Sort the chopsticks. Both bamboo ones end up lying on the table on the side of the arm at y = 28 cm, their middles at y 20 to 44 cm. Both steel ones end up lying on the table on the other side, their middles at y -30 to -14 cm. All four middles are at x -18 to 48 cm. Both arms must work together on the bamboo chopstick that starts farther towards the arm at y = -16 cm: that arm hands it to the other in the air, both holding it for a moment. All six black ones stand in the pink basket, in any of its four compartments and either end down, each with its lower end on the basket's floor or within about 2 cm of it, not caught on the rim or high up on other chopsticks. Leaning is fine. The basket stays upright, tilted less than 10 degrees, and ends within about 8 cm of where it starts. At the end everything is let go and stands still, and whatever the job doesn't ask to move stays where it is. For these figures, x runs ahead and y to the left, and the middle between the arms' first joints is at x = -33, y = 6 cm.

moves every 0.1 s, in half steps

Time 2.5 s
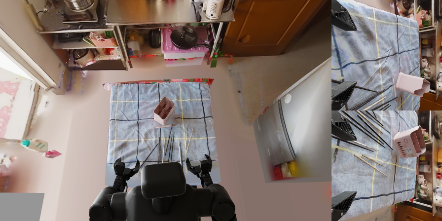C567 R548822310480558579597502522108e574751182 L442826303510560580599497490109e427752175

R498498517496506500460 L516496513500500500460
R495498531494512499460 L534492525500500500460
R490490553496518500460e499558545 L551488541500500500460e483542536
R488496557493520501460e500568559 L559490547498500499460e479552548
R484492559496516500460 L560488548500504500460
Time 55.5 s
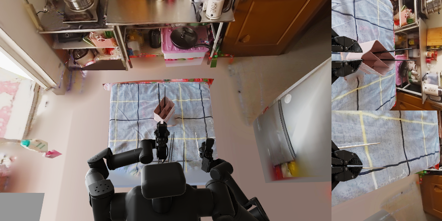C567 R568839331510576564599500485004e602765222 L492806354496557582600503503018e413768275

R499506497499500502514 L493542442472500497500
R501504498500500500512e492504494 L492536448477500497500
R501500498500500500505e492504494 L491538450478500499500
L491544445475500500500
L492542451476500498500e496514473
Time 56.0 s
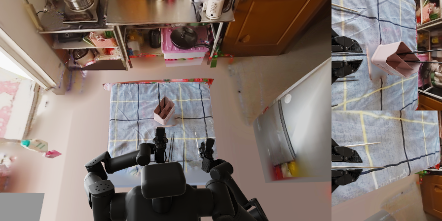C567 R568840331510576564599500485016e602765221 L490816341497574567600502502018e411770271

R498470499 L492542452477500497500e497514471
R498440499 L491546450474500497500
R503430504 L492544452478500499500
R504462502 L493538462480498499500
R502488501 L493536467482500499500
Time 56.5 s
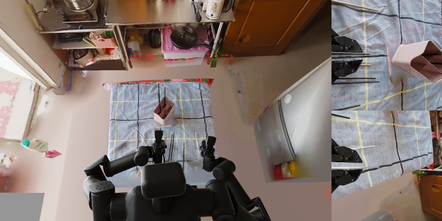C567 R568830331509577564599500485016e604763221 L489826329499586552600500501018e410772266

L493530476486500501500
L494526481488500501500
L496520482491498500500
L499516486492498498500
L498516487494500499500
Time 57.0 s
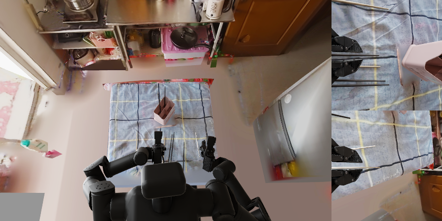C567 R568829331509577564599500485016e604763221 L488831325499590544600501501018e409772266

L498514492494500499500
L498514490494500499500
L498514490494500499500e495492509
L498512492e494492511
L497504501
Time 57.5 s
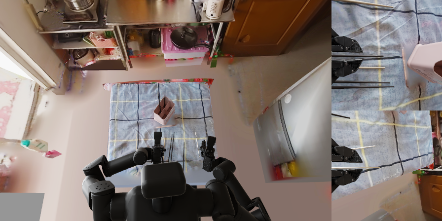C567 R568829331509577564599500485016e604763221 L487834323500592540600500500018e408771266

hold
hold
hold
L501512514
L502522530
L500530530
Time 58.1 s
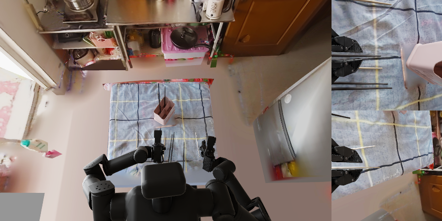C567 R568829331509577564599500485016e604763221 L488837326500592540600500501018e409771268

L499532522
L500528509
L500522504
L502516501
L501512498
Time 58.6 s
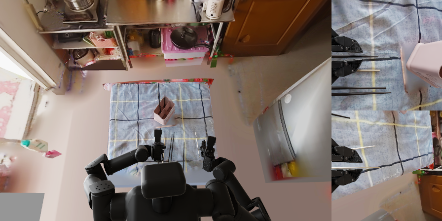C567 R568829331509577564599500485016e604763221 L487842329500592540600500501018e411771268

L504506497500498500488
L502502496500498500488
L502504496500500500485e498496508
L502504496500500500493e496494507
L500504496
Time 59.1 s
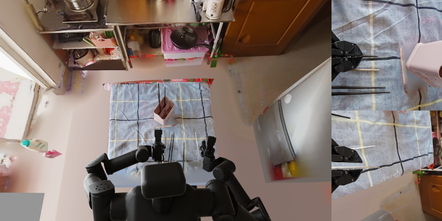C567 R568829331509577564599500485016e604763221 L488842329499591541600500502004e411771269

L500504496
L500504496
L500458496
L500412496
L504426509
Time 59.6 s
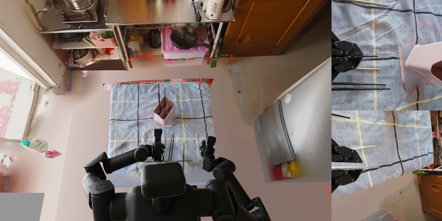C567 R568829331509577564599500485016e604763221 L488833327499592540600501502004e409770270

L502470513
L498498504
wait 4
R481496492496498500500 L501480507509500500497
R465494486491496500500 L501464512519500499497
R447490485492494502500 L503446520526498498497
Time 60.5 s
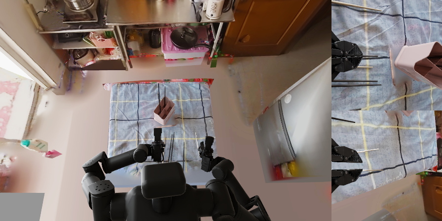C567 R564829329509579560599499487016e603764223 L487826331499587549600500502004e408769270

R441492482492494502500 L504440522528498499497
R449496484492496502500 L506448519523500499497
R452498488492496502500 L505452525522500501497
R454498489492496502500 L503448538525498500497
R452498488494496503500 L507444542526498498497
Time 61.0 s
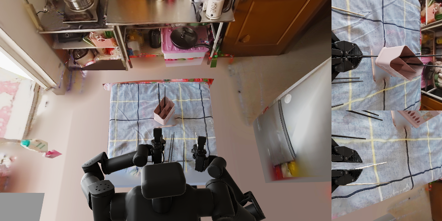C567 R552829324506584554600499491016e598769226 L488813339498574567600500503004e407768270

R456500488495496502500 L509444543524498497497
R457502486493496501500 L509442546523500499497
R458502489493496501500 L507440547525500500497
R462504491495496502500 L506440548528500499497e513508498
R464506490494496503500 L508442548526498498497e516512495
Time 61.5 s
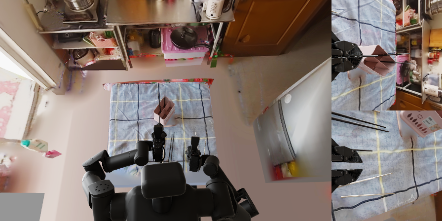C567 R543829321504587549600499494016e593773229 L489798351498556583600499504004e409768272

R465506488494498503500e469520504 L507448542523498499497
R469506490495498502500e465520502 L507446547526498498497
R469508490495498502500 L505444550528498499497
R472506492496498500500 L507450547525498500497e518512496
R472506492496498500500 L506454548525500500497e523518492
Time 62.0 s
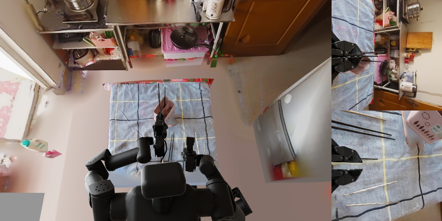C567 R536830318503589545600499496016e587777231 L491784364497535594600497504004e413769274

R472508492495498502500 L505458550526498498497
R479508493 L501470541522498498497
R480506494497498501500 L505468541526498498497
R480508491496498500500 L505462550534498500497e527514496
R480508494 L508468548538498500497e533518493
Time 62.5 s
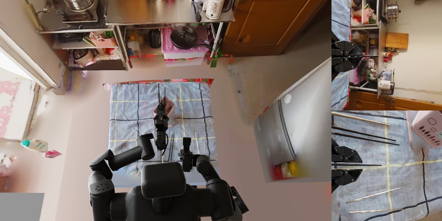C567 R531832316502591542600499498016e584779232 L492773376496508600600495504004e417772274

R484508496496498503500 L503482540537496499497
R490506497 L504494531534498500497
R491504500e483506498 L503498524532498499497
R493502501e483506498 L501508514523498499497
L503516506513500500497
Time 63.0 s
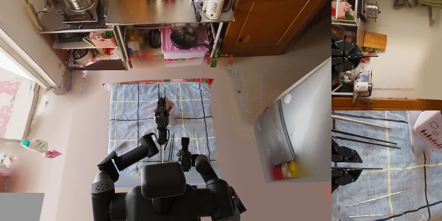C567 R529833316500591541600500499016e581780232 L492770383494480598600493505004e426774273

L504538500506500501497
R499504497 L505558496
R499504497 L506576489
L506578489
L505574491
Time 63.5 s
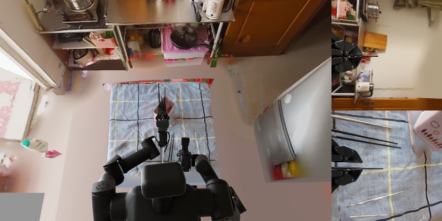C567 R529833315500591541600500498016e581780232 L492784383494478597600493505004e433777272

L505574491
L505576491
L505558491
L504538493
L505528496
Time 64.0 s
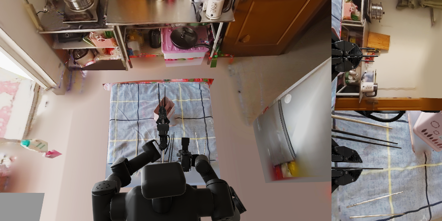C567 R529833315500591541600500498016e581780232 L493797381494478597600493505004e442778270

L505520496500500500522
L502512496498500499522
L499508497497500501518
L501500498500500500507e492494511
L502484483496500500500e459496505
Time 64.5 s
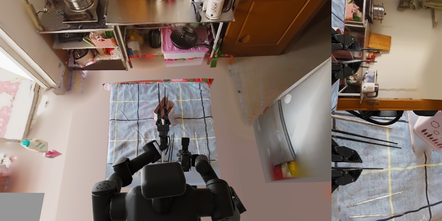C567 R529833315500591541600500498016e581780232 L492799381493480598600493506024e442778271

L506464472495502502500
L506456467494502499500
L508466468493502496500
L505472473495502497500
L503480477
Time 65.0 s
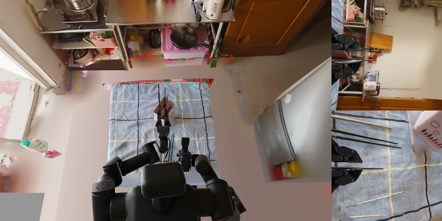C567 R529833315500591541600500498016e581780232 L493790375494484599600493505024e429777269

L502484483496500500500
L504488484
L503488486496502498500
L502490488
L499492488496500498500
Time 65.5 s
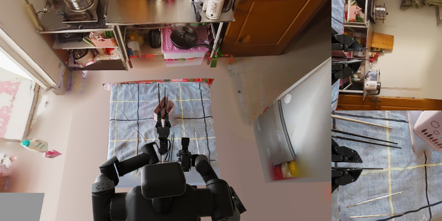C567 R529833315500591541600500498016e581780232 L494787372494487599600493505024e425777269

L502492488
L502494492
L501500494
L499504497
L499504497
L499504497
L501504498
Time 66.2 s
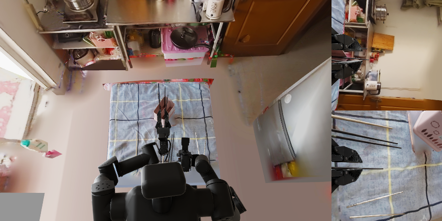C567 R529833315500591541600500498016e581780232 L494786371494488599600493505024e424777268

L501502498
hold
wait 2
R501510514
R505520530498502499500
R505524532
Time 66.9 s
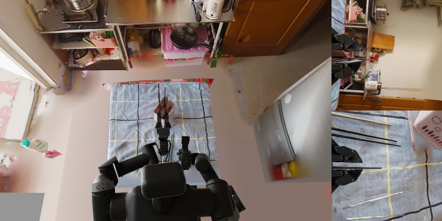C567 R530836318501592540600500498016e581780234 L494786370494488599600493505024e424777268

R502526526
R500524513
R500522504
R499514502
R500508500
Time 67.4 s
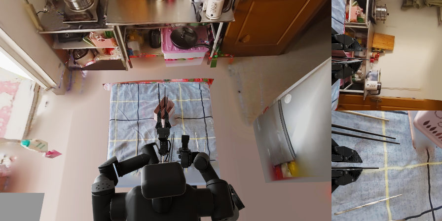C567 R530841321501592540600500497016e580780235 L494786370494488599600493505024e424777268

R500504500500502500491
R500502500501502498491
R500500500500500500487
R499500497500500500493
hold
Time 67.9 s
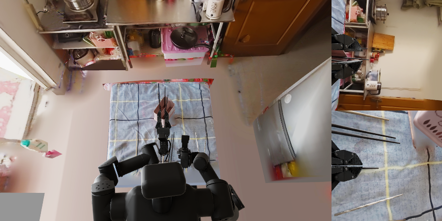C567 R530842321502592540600500496004e580781235 L494786370494488599600493505024e425777268

hold
hold
R500454500
R500410500
R499430511
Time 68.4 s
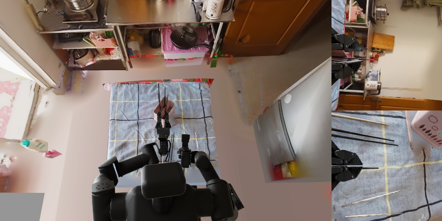C567 R530832320502592539600499497004e579781236 L494786370494488599600493505024e425777268

R500472513
R500496504
R498496504
R498496504
R500496504
R500498504
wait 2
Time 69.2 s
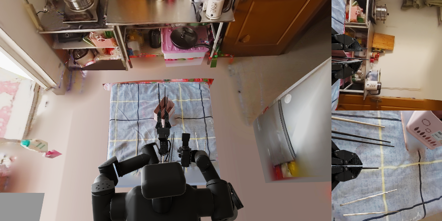C567 R530830321502592540600500496004e579781236 L494786370494488599600493505024e424777268

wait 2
R497486505507496504498 L501508480492502502500
R496474512515494506498 L503516461483502502500
R497460519518494505498 L502526442476504503500
R493452521520494506498 L503530436474504502500
R493450526520494506498 L502530437476504503500e476510451
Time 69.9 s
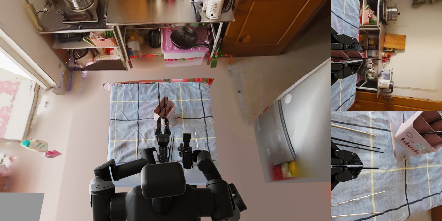C567 R528821326495585553600505502004e583779235 L494791359496506600600495504024e418777264

R492452532520494506498 L503534440476504503500e483514448
R488450544521494507498 L498540440472504501500
R487450545519494508498 L497536446475504500500
R485450549519494508498 L498530453478502502500
R486450556520494506498 L498532453480502503500e495508459
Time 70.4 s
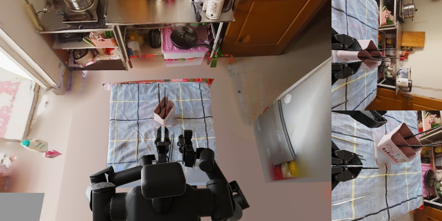C567 R525810337487574566599510509004e586778238 L495800345499527596600497502024e414778255

R483450557520494506498e494504528 L500532454480504503500e496510452
R487464541513496505498e494504520 L496526469486502501500
R488464539513496505498 L496524473487502500495
R485458549516496504498 L496530469483502502495
R483452557518496505498 L496532461482502504500e500506466
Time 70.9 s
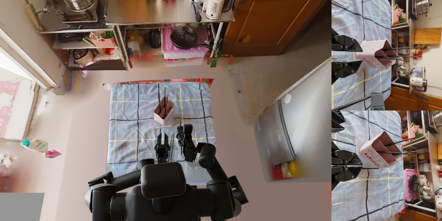C567 R521799349481564575598512514004e585779244 L495808336501541591600499500021e413780248

R485466540513496505498 L497520476487502502500e505506466
R487466541513496505498 L498522474487502500500
R483462548515494506498 L498526474487502500500
R483454557518494505498 L496532469485502503500
R488468539512496504498 L496522478489500503500e507504474
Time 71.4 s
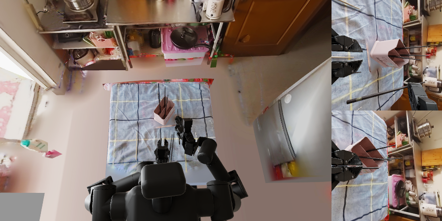C567 R517789360475552582597515520004e585778251 L495814329502552585600499498020e414780242

R487468541513496505498 L497520480490502502500e509506471
R484464551517494507498 L499526477487502500500
R483458557520494506498 L496530473486502501500
R489474537512496502498 L497518485490500502500
R486476538512496504498 L497518485490502502500e510504478
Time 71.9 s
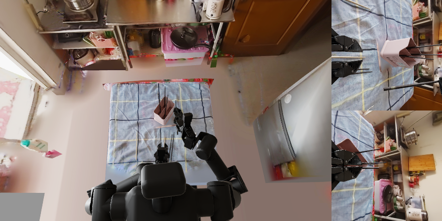C567 R514781372469540586595516526004e585777257 L495820323503561579600499497020e415781238

R482470551517494507498 L498522483490502502500e511504474
R482466559520494506498 L497528476487500502500
R480468558520492506498 L498528478487502502500
R480468562523492508498 L497528480487502502500
R484476551518494505498e483502518 L495522484490502502500e510502481
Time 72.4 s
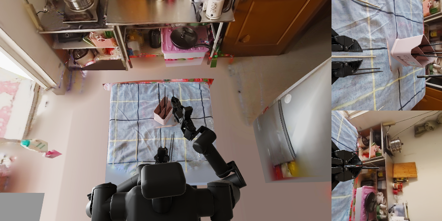C567 R509772386462521590592516535004e584776263 L495826318504569573600500495020e416782234

R483482548520494506498 L495524484490502502500e512504477
R480472555526492511498 L499526481488500501500
R482484551527490510498 L500526484487500502500
R485488544527490510498 L498522487490502502500
R490496536527492510498 L496518491493502501500
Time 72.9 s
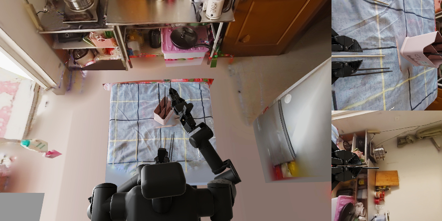C567 R505765398454496589588514546004e578777267 L495831314504575566600500494020e418782231

R491502529527492510498 L495516493495500502500e510502485
R492510519517494507498 L496512495e514504483
R495514513510498503498 L497508496497500501500
R496532503506498501498 L496506498
R498558495
